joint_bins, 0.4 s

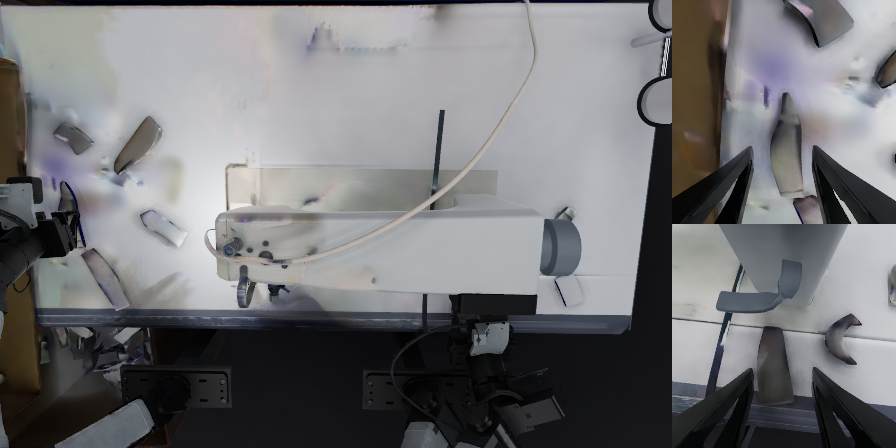R joints -56 52 14 -32 -33 -57, 167 -314 33, 62 6 -79, 11 -99 2, 58. L joints 31 105 66 -36 6 26, 332 410 38, 27 3 -96, 8 -100 -1, 58. Camera 480 -88 857, -19 2 -98, 0 -100 -2

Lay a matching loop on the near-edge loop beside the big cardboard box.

128 128 128 128 127 127 149 128 128 128 128 127 127 150
